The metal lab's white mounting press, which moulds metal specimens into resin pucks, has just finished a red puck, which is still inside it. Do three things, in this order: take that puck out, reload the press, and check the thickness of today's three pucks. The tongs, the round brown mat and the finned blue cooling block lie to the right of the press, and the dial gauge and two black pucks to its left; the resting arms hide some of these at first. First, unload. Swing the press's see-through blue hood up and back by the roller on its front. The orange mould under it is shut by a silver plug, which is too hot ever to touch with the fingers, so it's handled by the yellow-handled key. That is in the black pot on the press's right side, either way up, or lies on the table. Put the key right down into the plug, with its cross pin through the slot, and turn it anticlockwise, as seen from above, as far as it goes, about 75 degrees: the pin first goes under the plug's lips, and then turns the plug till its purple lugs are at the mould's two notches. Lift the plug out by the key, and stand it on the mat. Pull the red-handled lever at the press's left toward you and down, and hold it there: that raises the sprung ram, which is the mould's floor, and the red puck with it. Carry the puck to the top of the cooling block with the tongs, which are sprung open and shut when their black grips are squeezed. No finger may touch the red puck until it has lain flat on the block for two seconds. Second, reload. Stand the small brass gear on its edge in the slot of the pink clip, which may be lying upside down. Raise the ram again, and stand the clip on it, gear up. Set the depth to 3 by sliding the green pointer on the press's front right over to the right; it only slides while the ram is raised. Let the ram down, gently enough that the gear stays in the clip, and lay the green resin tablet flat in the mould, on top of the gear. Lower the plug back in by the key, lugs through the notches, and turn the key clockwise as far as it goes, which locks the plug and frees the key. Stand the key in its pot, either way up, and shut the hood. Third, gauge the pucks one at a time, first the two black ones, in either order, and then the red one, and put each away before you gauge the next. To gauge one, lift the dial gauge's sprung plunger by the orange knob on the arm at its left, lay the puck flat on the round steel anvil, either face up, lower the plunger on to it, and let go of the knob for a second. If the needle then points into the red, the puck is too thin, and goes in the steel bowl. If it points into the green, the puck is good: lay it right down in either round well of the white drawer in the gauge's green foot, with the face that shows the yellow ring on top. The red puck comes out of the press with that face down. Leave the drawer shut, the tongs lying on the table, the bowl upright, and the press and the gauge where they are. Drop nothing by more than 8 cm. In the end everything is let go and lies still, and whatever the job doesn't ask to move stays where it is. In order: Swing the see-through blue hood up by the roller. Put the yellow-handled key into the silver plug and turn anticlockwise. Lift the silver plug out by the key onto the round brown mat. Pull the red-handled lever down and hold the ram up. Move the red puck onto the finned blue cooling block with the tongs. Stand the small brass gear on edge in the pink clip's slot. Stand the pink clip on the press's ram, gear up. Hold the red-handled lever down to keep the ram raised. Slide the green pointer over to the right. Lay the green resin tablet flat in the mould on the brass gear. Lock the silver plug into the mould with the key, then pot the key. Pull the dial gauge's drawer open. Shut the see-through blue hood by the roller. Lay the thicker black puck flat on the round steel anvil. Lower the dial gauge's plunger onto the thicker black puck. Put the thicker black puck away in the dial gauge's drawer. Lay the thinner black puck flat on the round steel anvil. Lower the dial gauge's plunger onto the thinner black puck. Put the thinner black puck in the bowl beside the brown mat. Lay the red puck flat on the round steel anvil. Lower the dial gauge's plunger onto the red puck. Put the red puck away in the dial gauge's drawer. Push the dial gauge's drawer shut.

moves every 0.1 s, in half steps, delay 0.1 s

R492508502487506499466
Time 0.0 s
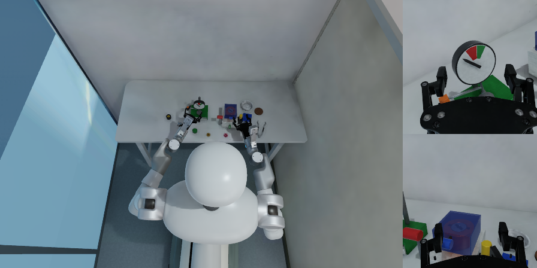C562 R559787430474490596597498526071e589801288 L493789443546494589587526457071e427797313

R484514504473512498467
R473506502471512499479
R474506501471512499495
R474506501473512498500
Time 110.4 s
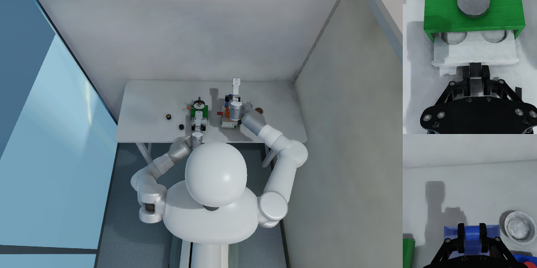C562 R547784462504558581600499495019e601740352 L497825435502564577600500497014e432787337

R497506440 L500500442
R498514441e532524477 L502500466e499518474
R497520442e531528476 L502500489e508514484
R498528445 L504500498
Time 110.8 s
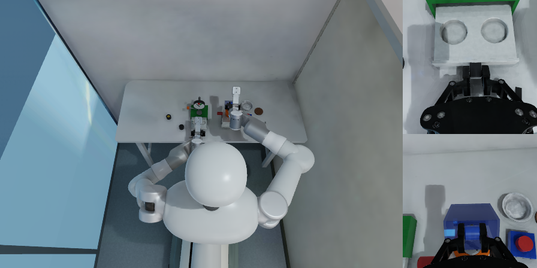C562 R547787450504558581600499495019e607743348 L497825428502564577600500497014e429789332

R498534450 L504500498
R499522471
R500524477 L504500498498500499519
R499530474 L503500499498500499519
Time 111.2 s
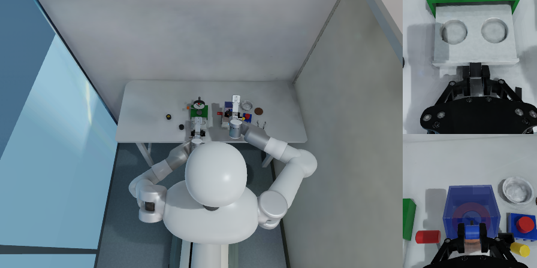C562 R547792443504557582600500495018e610746345 L497825428502564576600500497017e430790331

R500534472 L503498499500500500515
R500520484 Le511510490
R500518488 Le512512488
R499520490 L504502498
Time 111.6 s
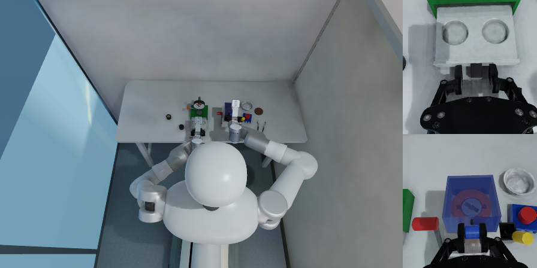C562 R546796439504557582600500495018e611748344 L497825428502564576600500498032e431791331

R500524488
R501522491
R501522491
R500520493
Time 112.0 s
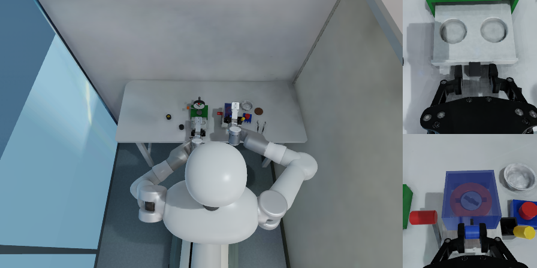C562 R546800438504557582600500495018e612750343 L497825428502564576600500497032e431791330

R500520493
R500516496 Le510510487
R500510496500500500516 Le509510489
R501506498500500500516 L504502498
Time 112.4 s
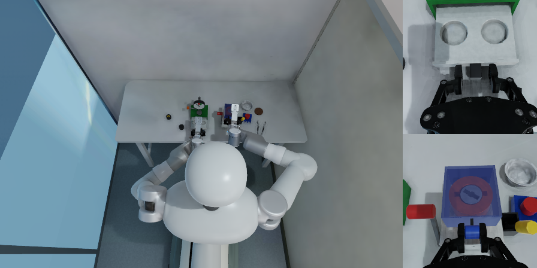C562 R546802437504557582600500495023e612750343 L497825428502565576600500497032e432792329

R501506498500500500511e502492501 L500500500
R501506498
hold
hold
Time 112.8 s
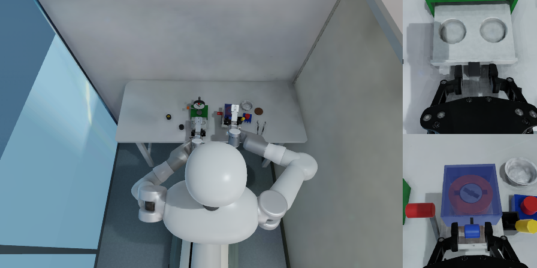C562 R546802437504557582600500495034e612750343 L497825428502564576600500497032e433793329

hold
hold
hold
hold
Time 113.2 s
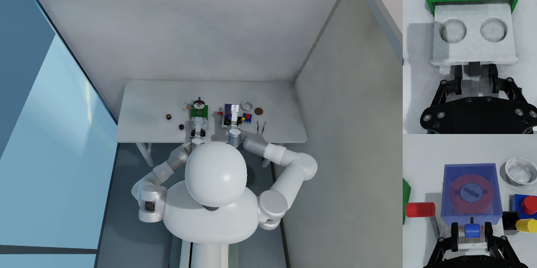C562 R546803437504557582600500495034e612750343 L497825428502564576600500497032e433793329

hold
R498486480 L499478490
R498472461 L497454477
R469466470502490501516 L471450487507502500500
R445468486503480502516 L446458500511506497500
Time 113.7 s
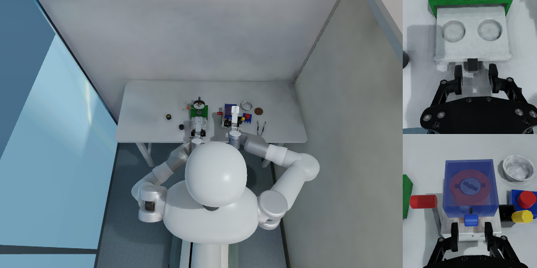C562 R544799432502557582600500498040e613749343 L496817425504563578600499496032e429792327

R440472492503480502510 L434468505511506497500e439488466
R435488496503480502500 L433468506513506498475e440484464
R428502499503478502500 L431474505512506500475
R431512498503478499500 L427472509513506501485
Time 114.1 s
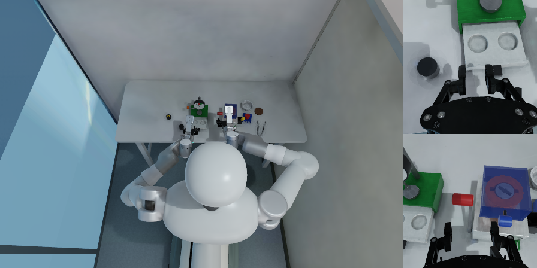C562 R531796431488555583599501513050e611748344 L484811426510556582599498490008e418789321

R459510499501486498500 L454484507507504500500
R459514499502486501500 L453484504507504500500
R444518499502482501500 L445474506511508497500
R432524496502480501500 L426472511513506501500
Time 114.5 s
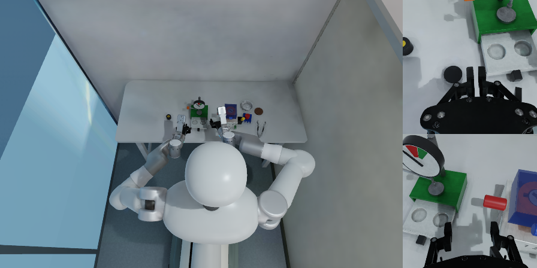C562 R520798430478554581597502526050e608749346 L474806428516549586599497484005e407782317

R459514499503488499500e482518506 L452484506508502502500
R460516497500488500500e484518504 L455484505506504501500
R443518498502482501500 L446474507511508497500
R433520499503478502500 L426470511514506499500
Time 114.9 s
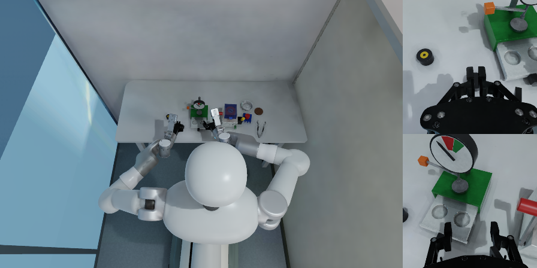C562 R509801430468552579593501537050e603752348 L464800430520542588598497479005e398774312

R462516498500488500500 L450488505506504501500
R461516500500488500500 L449488507506504501500
R442518500503482499500 L441476509510506499500
R434522497503480499500 L424474510512504500500
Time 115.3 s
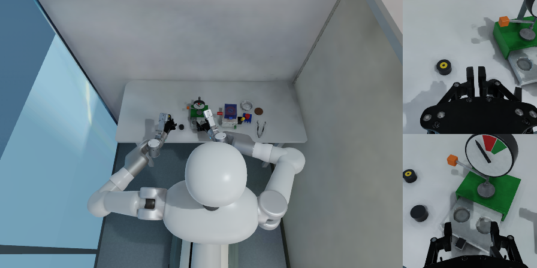C562 R498804430458550575588501548050e599753350 L453795431525535590597497474005e391765307

R460516497502488501500 L452486506506504501500
R461514500502488501500e479518504 L452490506506504501500
R443518498502482501500 L442476507512506500500
R438520498502482501500 L431478510511504502500
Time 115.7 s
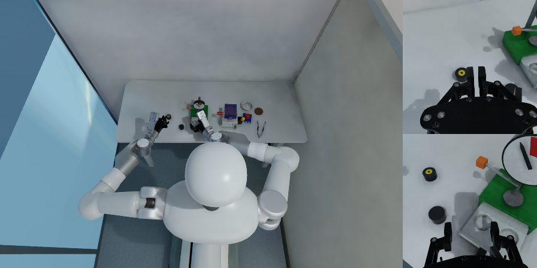C562 R487808430449549570581501558050e593755352 L443790433530528591595498469005e386757303

R461514500503488499500 L452488506506504501500
R468512499500490500500 L475498503
R465512500502488501500 L492500502
R468510499503490499500
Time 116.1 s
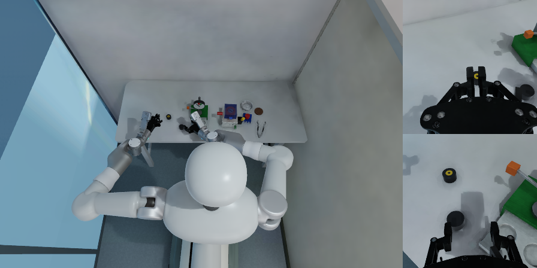C562 R479810430442547566575501566050e587756354 L438789433532526591595500467005e385752302

R475510499500494500500
R479508499500494500500
R484508500500494500500
R485506498
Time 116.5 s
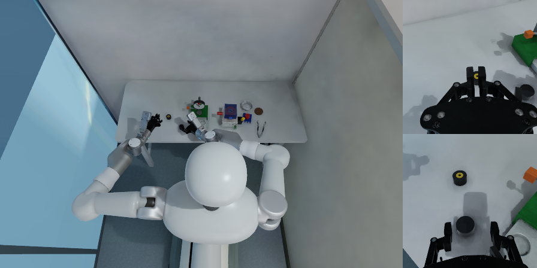C562 R475811430439548563572500569050e584756354 L438789433532526591595500467005e385752302

R485504498502496501500
R482506499502494501500
R487508499
R491504499
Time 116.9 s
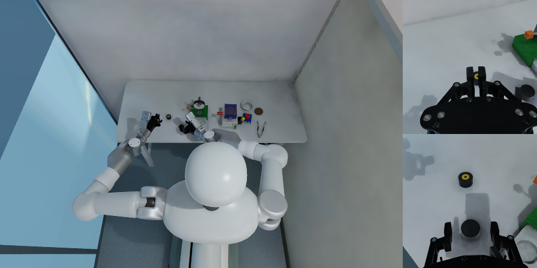C562 R472812430437547562570500571050e582757355 L438789433531526591595500467005e385752302

R497502498
hold
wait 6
R494518506
R490532513
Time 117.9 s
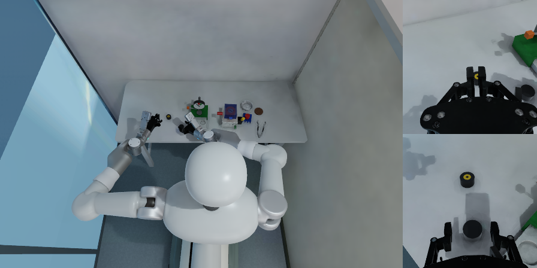C562 R471813430437546562570500571050e581757355 L437789433531526591595500467005e385752302

R490534513
R495522509
R496518507
R496516507
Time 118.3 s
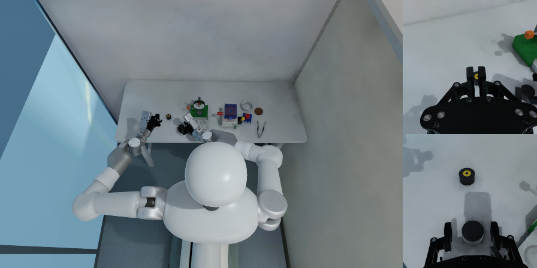C562 R470819432437547562570500571050e577760354 L437789433531526591595500467005e385752302

R496516507
R496514507
R495514504
R495514504
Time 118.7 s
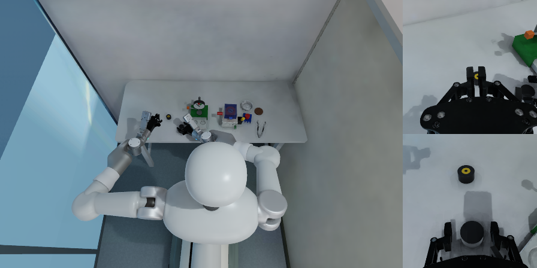C562 R469822433437547562570500571050e574761354 L437789433531526591595500467005e385752302

R495512504
R498506503500500500470
R499502502500498500470e499510495
R501502503500500500481e500510496
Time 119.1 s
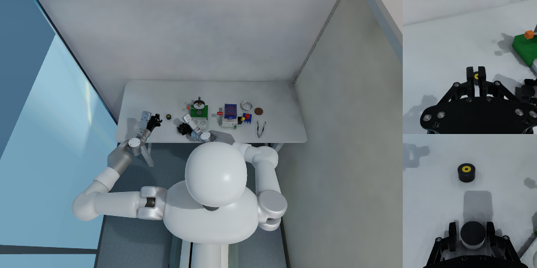C562 R468823433436547561569500572031e573762354 L437789433531526591595500467005e385752302

R502502504498502499490
R505502503498502499490
R505500503500500500490
R503500502
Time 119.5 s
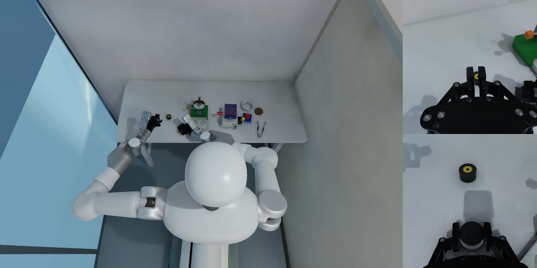C562 R468823433436547561570500572031e573763353 L437789433531526591595500467005e385752302

hold
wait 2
R502486501 L524512510501498498500
R502472501 L550524521
R501464503 L562524521503500495500
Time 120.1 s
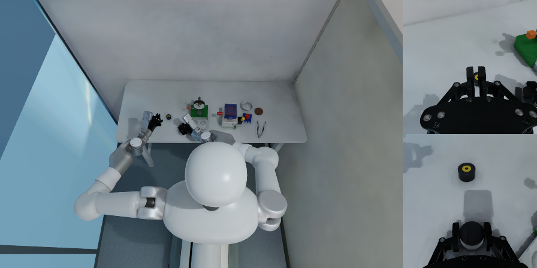C562 R469821434437547561570500572031e575762354 L442792435530526592595500469005e387758304

R522466511502506501490 L558520523505500496500
R544472520500512500490 L562528526504500498500
R548476522500510500490 L558524523
R548476522502510501490 L558524523504498498500
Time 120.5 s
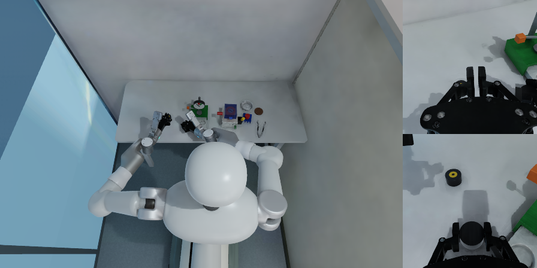C562 R476816437441548565574500568031e580760354 L453797440530523592595500469005e395770309

R554480526502512501490e534504490 L562524526
R549482523499512502490e530506490 L562524521503500495500
R550486521499512502490 L558522523
R554484523501512503490 L562528526504500498500
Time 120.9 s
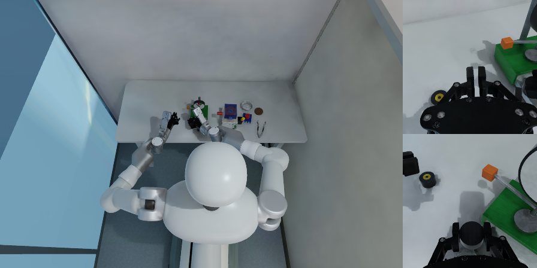C562 R487813441446547570579500561031e586760352 L464802445529520594596500471005e403779315

R552484522502512501490 L561524523
R551480524502512501490 L557524525502500497500
R553480525499512502490 L552520529
R551482524500512500490 L547518526503500499500
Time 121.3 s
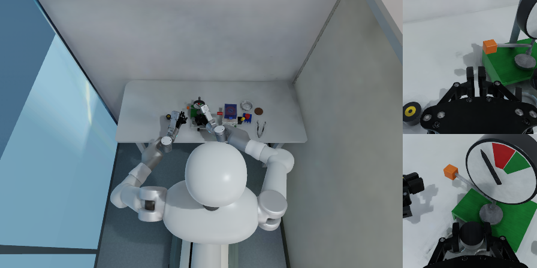C562 R499811446453548574585500553031e591759351 L475808451529519594596499471005e412785321

R525486513 L533510531
R503492502 L520508533
R497494498 L516502528
R497494501 L514500520
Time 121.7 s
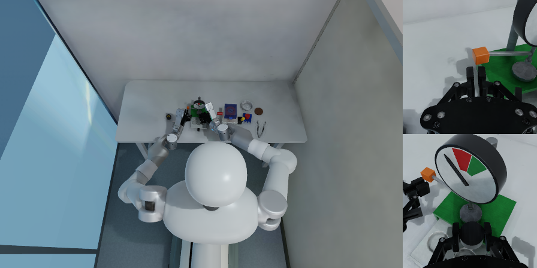C562 R502810448455547576586500551031e593758351 L479810457528518594596500472005e418787326

R499494502 L511492509
R499494502 L506484501
L507484497
L503482499e502504497
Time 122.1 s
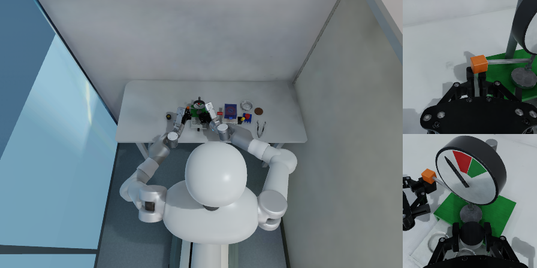C562 R502810448455547576586500551031e593758351 L480808458528518594596500471005e419787328

L502478501
L504478500
L505482499
L504488500
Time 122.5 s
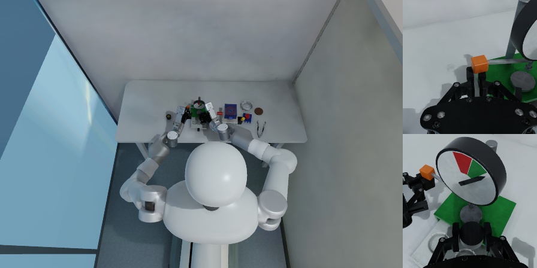C562 R502809448455547576586500551031e593758351 L480806458528518594596500471005e419787327

L504490500
L504492500
L504492500
L503492502
L502492501
L502494501
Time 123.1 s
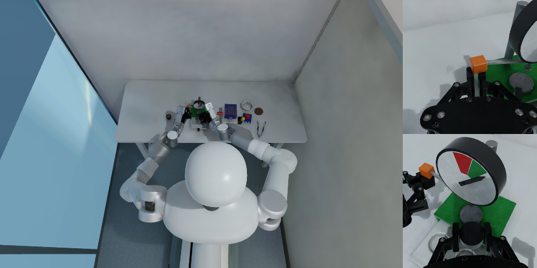C562 R502809448455547576586500551031e593758351 L480805458528518594596500471005e419787327

hold
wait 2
R497502505
R494502510
R490502513
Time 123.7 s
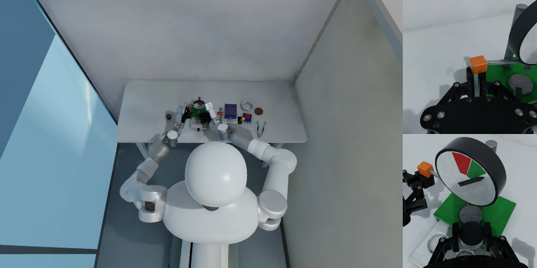C562 R502810449455547576586500551031e592758351 L480805458528518594596500471005e419787328

R490500513
R492500514
R493502512
R493502512
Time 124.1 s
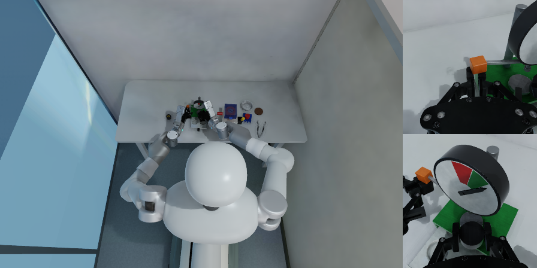C562 R500810451455547576586500551031e589758352 L480805458529517594596500471005e419787328

R492500514
R492500514
R492500514
R492500514
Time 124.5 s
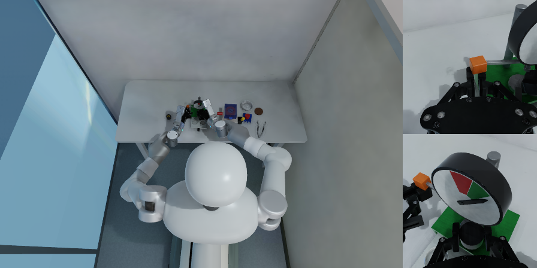C562 R499810454455547576586500551031e587758353 L480805458529517594596500471005e419787328

R493500512
R492504509
R492508509
R492508509
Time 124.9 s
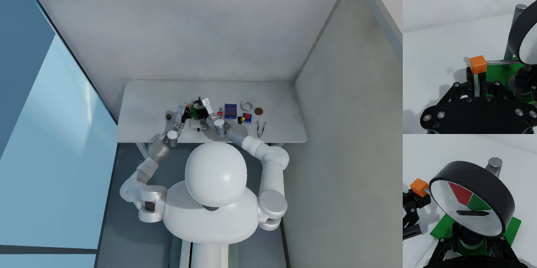C562 R497810456455547576586500551031e584758354 L480805458529517594596500471005e419787328

R497508505500500500514
R498506499500500500514
R498504499500500500510
hold
